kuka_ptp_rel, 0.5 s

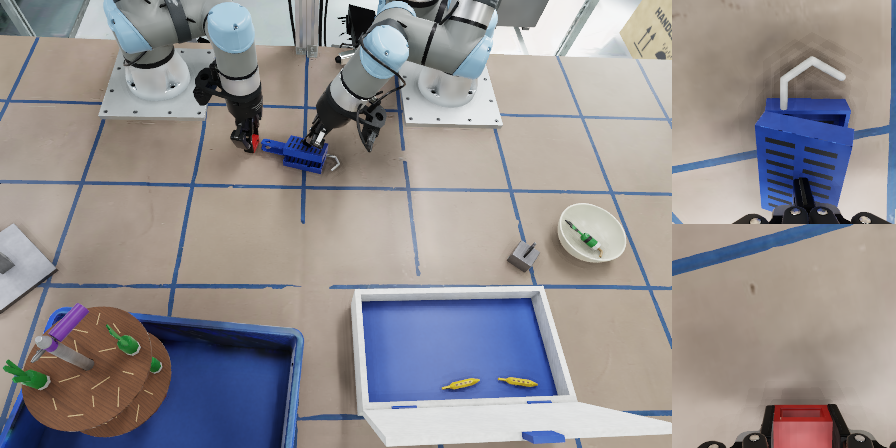R joints 116 -98 149 -142 -90 131, 202 -124 20, 0 0 -100, -97 26 0, 39. L joints -112 -89 -143 -34 64 -98, 233 9 60, -11 -41 -91, 97 -26 0, 0. Camera 878 10 813, -50 6 -86, 2 100 6

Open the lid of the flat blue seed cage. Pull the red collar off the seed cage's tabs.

R: GRIP(0.0)
L: PTP_REL {A1 -0.53, A2 4.85, A3 -2.28, A4 -2.32, A5 0.04, A6 -0.59}
